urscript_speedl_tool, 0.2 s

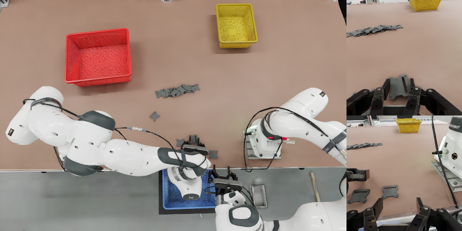R 250 1074 53, 10 56 82, 99 -1 -12, 67. L 117 1108 203, 12 59 80, 99 0 -15, 41. Camera 1128, 0 95 30, 100 0 0

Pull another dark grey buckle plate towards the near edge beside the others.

speedl(in_tool([0.000, 0.002, -0.001, 0.00, 0.00, 0.00]), a=5) # right
rq_move(58) # right
speedl(in_tool([-0.031, 0.028, -0.017, -0.03, -0.02, 0.05]), a=5) # left
rq_move(180) # left
